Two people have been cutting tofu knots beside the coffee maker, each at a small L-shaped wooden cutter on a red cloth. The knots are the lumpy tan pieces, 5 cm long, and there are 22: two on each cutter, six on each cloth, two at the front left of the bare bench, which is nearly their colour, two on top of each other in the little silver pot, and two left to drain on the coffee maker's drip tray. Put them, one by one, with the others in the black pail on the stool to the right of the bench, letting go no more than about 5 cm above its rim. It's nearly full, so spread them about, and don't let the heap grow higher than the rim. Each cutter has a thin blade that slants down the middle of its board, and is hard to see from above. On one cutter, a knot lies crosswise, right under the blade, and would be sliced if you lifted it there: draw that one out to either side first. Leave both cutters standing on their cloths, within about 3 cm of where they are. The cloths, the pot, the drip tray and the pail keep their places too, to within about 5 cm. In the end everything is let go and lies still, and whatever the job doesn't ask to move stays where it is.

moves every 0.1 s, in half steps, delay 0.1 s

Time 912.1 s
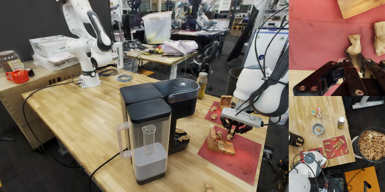C530 R604635380500600500421500562016e634470335

R516416517
R532390528498496498490
R555372558496494499490
R574364581496490501490
R583368599496488501490
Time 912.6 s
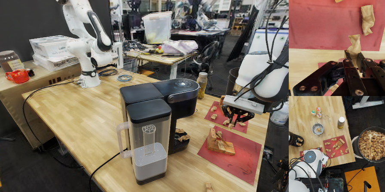C530 R609619389501600502421499561016e641464328

R583376610494486501490
R580388614494486501490
R575400619493484504490
R579416627493484504490
R582428632493482504490
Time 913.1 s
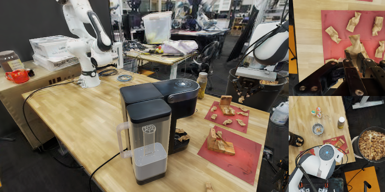C530 R626596412502600503418500557016e651459322

R585438638493482504490
R584448644491482504490
R584458650491482506490
R583466657491482506490
R581486659491482506490
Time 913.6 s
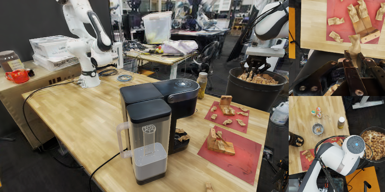C530 R646581437503600504413501550016e655462329

R580502661491482506490
R572544655491484508490
R567578650491484508490
R555610630492486510490
R545628613492488510490
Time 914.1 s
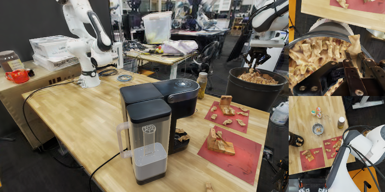C530 R662582461504600503410502544016e659475345

R528618588494490509490e510626600
R516598568494490509490e506608578
R501564545495492507533
R491536528495492507533
R487520515495494507532
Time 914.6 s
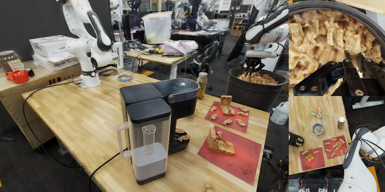C530 R669597472503600502409502542025e661489358

R485514507495494507523
R486514503495494507515
R488518500495494507506
R492520502495494505500
R496516503
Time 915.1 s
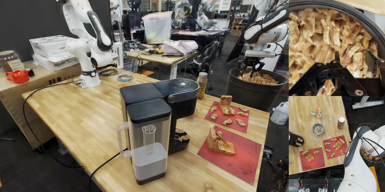C530 R667597473501600500409500541049e661491359

R499510504
R498504502
hold
R500494498
R502494498
